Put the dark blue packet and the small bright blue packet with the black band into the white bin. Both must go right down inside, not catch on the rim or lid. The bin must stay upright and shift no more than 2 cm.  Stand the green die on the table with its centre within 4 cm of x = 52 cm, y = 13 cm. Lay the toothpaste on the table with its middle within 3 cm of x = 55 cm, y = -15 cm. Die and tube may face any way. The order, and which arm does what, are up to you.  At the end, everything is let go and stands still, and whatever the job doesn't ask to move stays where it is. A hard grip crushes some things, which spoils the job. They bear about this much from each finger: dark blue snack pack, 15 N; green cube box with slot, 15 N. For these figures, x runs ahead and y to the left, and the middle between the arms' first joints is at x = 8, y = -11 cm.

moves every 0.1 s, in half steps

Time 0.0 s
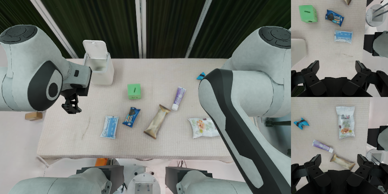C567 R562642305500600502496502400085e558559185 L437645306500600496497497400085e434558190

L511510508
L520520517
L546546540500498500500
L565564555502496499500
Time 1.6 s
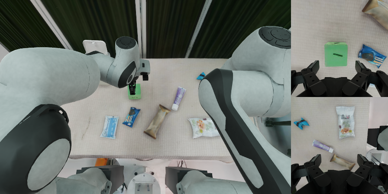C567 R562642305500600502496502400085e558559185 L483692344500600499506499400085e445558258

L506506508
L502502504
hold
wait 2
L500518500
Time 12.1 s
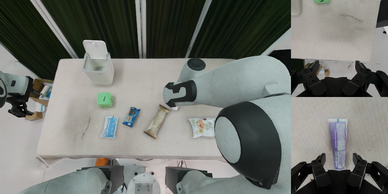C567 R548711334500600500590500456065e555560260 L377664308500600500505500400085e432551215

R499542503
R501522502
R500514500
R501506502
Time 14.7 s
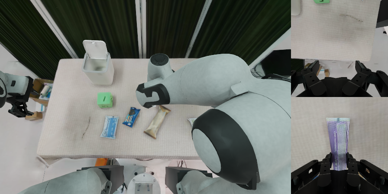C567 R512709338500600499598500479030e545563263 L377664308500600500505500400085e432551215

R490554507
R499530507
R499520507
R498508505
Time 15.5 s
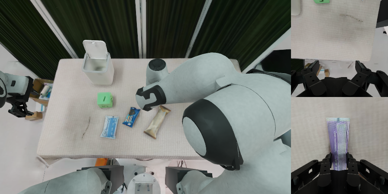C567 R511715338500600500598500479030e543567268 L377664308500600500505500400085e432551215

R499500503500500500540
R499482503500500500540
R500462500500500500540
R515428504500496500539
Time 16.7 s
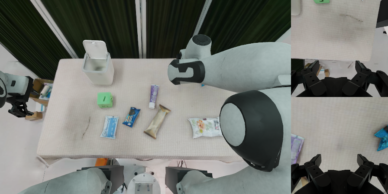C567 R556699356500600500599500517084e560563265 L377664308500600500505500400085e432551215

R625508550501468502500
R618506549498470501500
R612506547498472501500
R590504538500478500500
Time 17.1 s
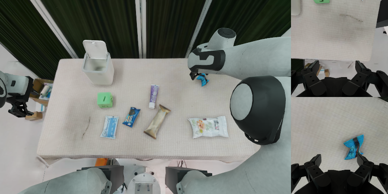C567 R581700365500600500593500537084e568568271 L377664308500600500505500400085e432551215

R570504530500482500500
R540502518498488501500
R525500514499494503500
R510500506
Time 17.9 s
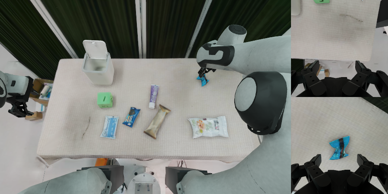C567 R590701369500600500590500544084e573571274 L377664308500600500505500400085e432551215

hold
R500516500
R500532500
R499556503
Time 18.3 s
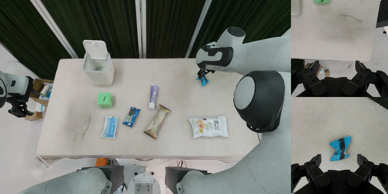C567 R590705369499600499590501544084e573572276 L377664308500600500505500400085e432551215

R500566504
R501558506
R503544505
R502524504
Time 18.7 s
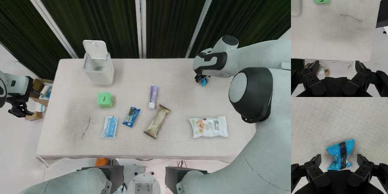C567 R590716369499600500590501544084e575578281 L377664308500600500505500400085e432551215

R503516501
R503506501
hold
hold
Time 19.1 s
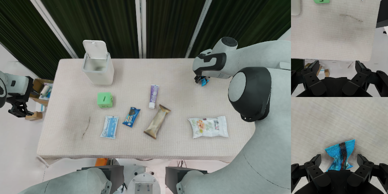C567 R590717369499600500590501544084e575579282 L377664308500600500505500400085e432551215

hold
hold
hold
R500500500500500500460
R500500500500500500460
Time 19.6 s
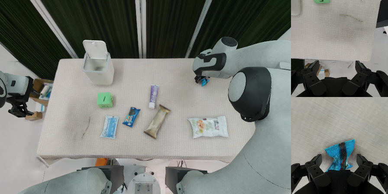C567 R590717369499600500590501544078e575579282 L377664308500600500505500400085e432551215

R500500500500500500460
R500500500500500500460
R500500500500500500460
R497502499500500500460
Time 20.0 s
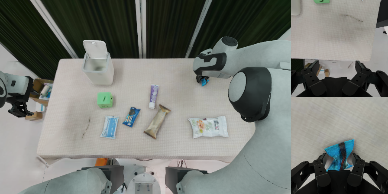C567 R590717369500600500590500544059e575578281 L377664308500600500505500400085e432551215

R498484501501502502460
R498466501504502503460
R496418500507506505490
R492384497510508506490
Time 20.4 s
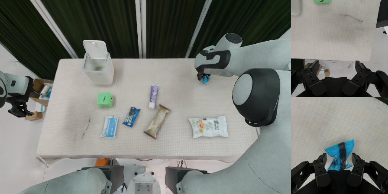C567 R590707370498600504591500541059e574574277 L377664308500600500505500400085e432551215

R457374494514512506490
R426388494514512506490
R386428491514510506490
R375452495513510505490
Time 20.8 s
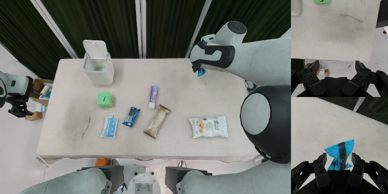C567 R573687370494599514594501534059e567562263 L377664308500600500505500400085e432551215

R369470496513510505490
R369472496513510505490
R371468497513510503490
R372470494513510503490
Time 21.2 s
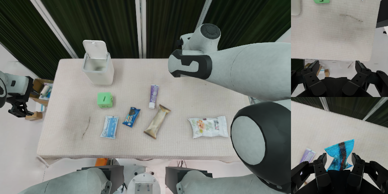C567 R544681369493597523596501527059e560559258 L377664308500600500505500400085e432551215

R369472496513510503490
R371472497513510503490
R374470497512512501490
R372468498512512501490
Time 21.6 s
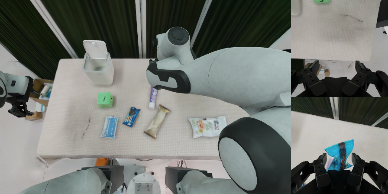C567 R516675368493594532598501520059e553558255 L377664308500600500505500400085e432551215

R373468500513510500490
R373470500513510500490
R372474503513510500490
R372474503513510500490
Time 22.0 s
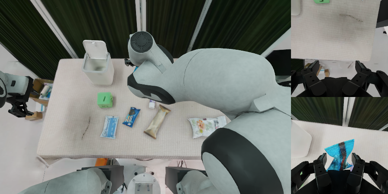C567 R488670366494591541599501513059e545559256 L377664308500600500505500400085e432551215

R373474509513512500490
R371478510513512500490
R368486518515512499490
R367490525518514500490
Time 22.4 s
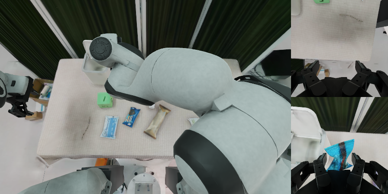C567 R460666368497587550600501505059e534565260 L377664308500600500505500400085e432551215

R377496531517514498490
R385498534517514498490
R410498531515512499490
R427498525513510498490
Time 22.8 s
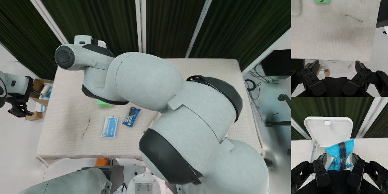C567 R438667372502581559600500497059e521575265 L377664308500600500505500400085e432551215

R457498517508506498490
R471494514504504500490
R490494507
R500494504
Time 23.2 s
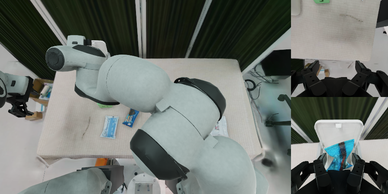C567 R432667374503579561600500494059e517579266 L377664308500600500505500400085e432551215

hold
hold
hold
hold
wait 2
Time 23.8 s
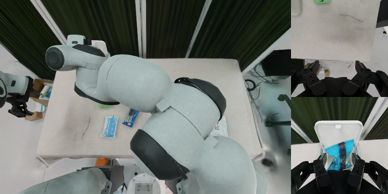C567 R433666374504579561600500494059e517579266 L377664308500600500505500400085e432551215

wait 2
R500518500
R499536498
R497556499
R496560500
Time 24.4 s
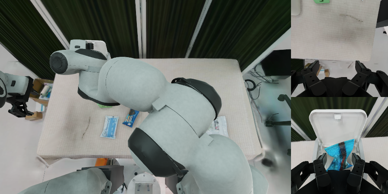C567 R433674374504579561600500494059e515581267 L377664308500600500505500400085e432551215

R498540501
R498522501
R498504501
hold
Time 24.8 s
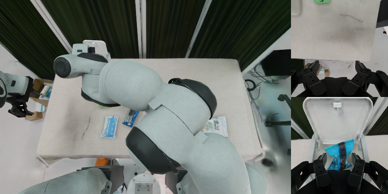C567 R433678374504579561600500494059e514583268 L377664308500600500505500400085e432551215

hold
hold
hold
hold
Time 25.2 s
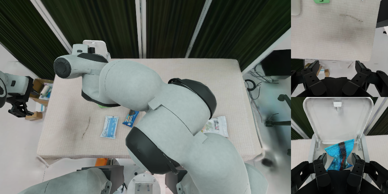C567 R433679374504579561600500494059e514583268 L377664308500600500505500400085e432551215

hold
hold
R500500500500500500514
R500500500500500500514
R500500500500500500514
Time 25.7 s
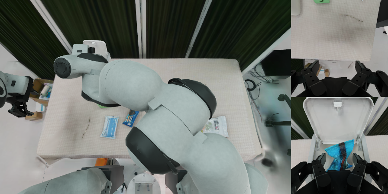C567 R433679374504579561600500494068e514583268 L377664308500600500505500400085e432551215

R500500500500500500508
R499484498
R499468498
R509438482496502500500
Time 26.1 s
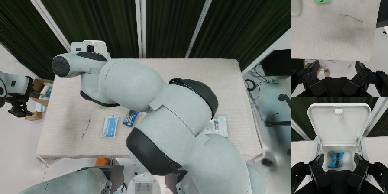C567 R432676374503579562600501494072e514582268 L377664308500600500505500400085e432551215

R520422468488504499500
R547440437471508501500
R568472420459512502500
R584508407452514506500
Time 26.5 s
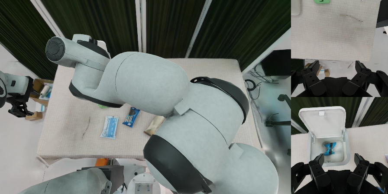C567 R442664361506590543599500486072e524570262 L377664308500600500505500400085e432551215

R585516405453514508500
R583526401451514509500
R581530402452514510500
R577548411455514513500
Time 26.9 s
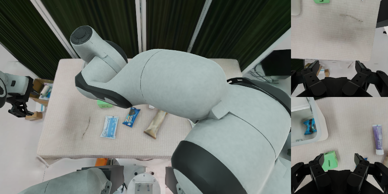C567 R460670342503599510597499474072e535563257 L377664308500600500505500400085e432551215

R574562415458514514500
R567578418461512515500
R558582423464512513500
R553578431469510513500
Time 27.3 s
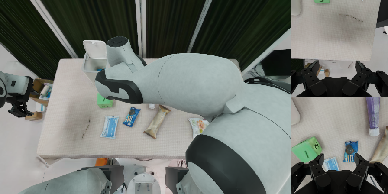C567 R474687326495598482593499464072e540561258 L377664308500600500505500400085e432551215

R548572439471508514500
R537556453478508513500
R530546461480506510500
R514526473487504506500
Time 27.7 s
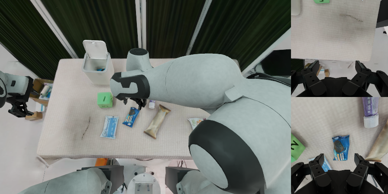C567 R483698317487594468591499459072e542563261 L377664308500600500505500400085e432551215

R506516481492502506500
R501504493
R499500494
R496498497
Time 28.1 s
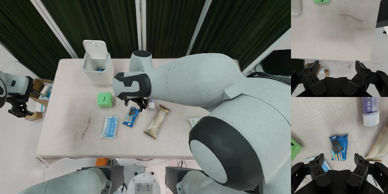C567 R483700316485593466591500458072e543563262 L377664308500600500505500400085e432551215

R496498497
hold
hold
hold
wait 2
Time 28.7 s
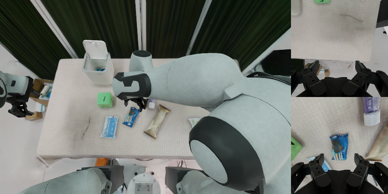C567 R483700315484593466591500458072e543563263 L377664308500600500505500400085e432551215

hold
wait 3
R500514500500500500513
R500530500500498500513
R498556501500498500510
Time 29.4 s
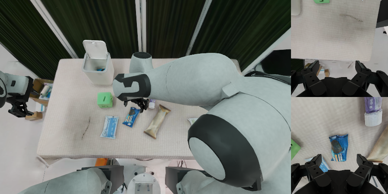C567 R483703315484592465591500459084e542565264 L377664308500600500505500400085e432551215

R498570501
R497562504
R498546505
R499526507
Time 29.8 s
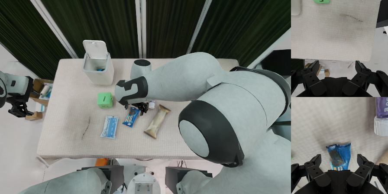C567 R483714315484592465591500459084e540570271 L377664308500600500505500400085e432551215

R500518504
R499512503
R499506503
R499504503
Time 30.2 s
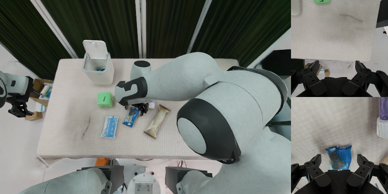C567 R483715315484592465591500459084e540571272 L377664308500600500505500400085e432551215

R502502504
R502504504
R501504502
R499502503
hold
